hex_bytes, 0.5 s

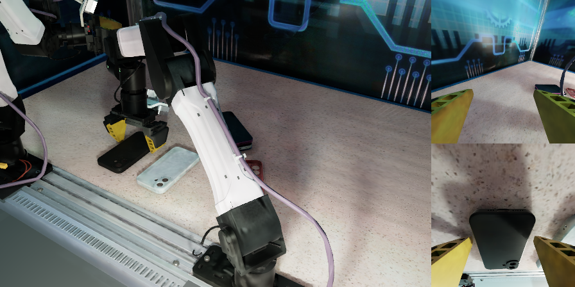R -185 542 782, -4 99 -12, 87 -3 -50, 92. L -253 361 1040, 95 4 30, 30 -6 -95, 92. Camera 556, 0 57 82, 100 -1 0

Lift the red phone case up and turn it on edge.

792A9F50C7FD88E6F5009800800800800800800000
